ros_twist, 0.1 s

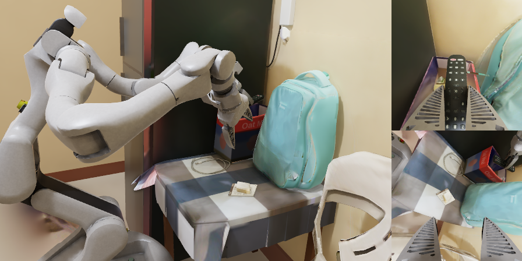R 487 -307 330, 51 41 -75, 71 29 64, 104. L 788 153 297, 73 12 -67, 19 -98 3, 51. Camera 1 -1122 678, 35 87 -34, 93 -37 0

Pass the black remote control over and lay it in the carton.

right_twist: {linear: {x: 0.000, y: 0.000, z: 0.000}, angular: {x: 0.00, y: 0.00, z: 0.00}}
right_gripper: {position: 0.105}
left_twist: {linear: {x: 0.007, y: -0.004, z: -0.029}, angular: {x: -0.01, y: 0.08, z: 0.07}}
left_gripper: {position: 0.011}
